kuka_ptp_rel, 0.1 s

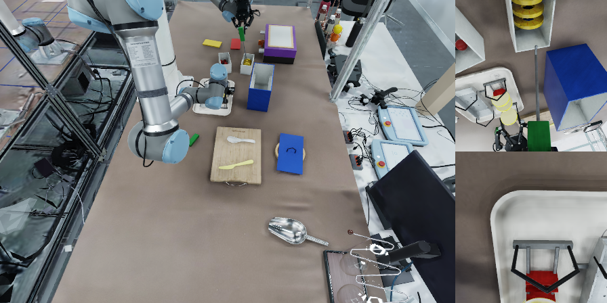R joints 23 -71 98 -45 111 174, 326 -95 73, 2 49 -87, -100 3 0, 58. L joints -49 -101 -96 -176 -135 -173, 416 236 263, 3 -81 -59, 96 -14 24, 26. Camera 419 -1121 994, -3 57 -82, 100 7 1

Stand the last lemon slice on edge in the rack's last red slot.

R: PTP_REL {A1 -0.08, A2 0.04, A3 -0.32, A4 0.34, A5 -0.08, A6 0.05}
R: GRIP(17.5)
L: GRIP(0.0)
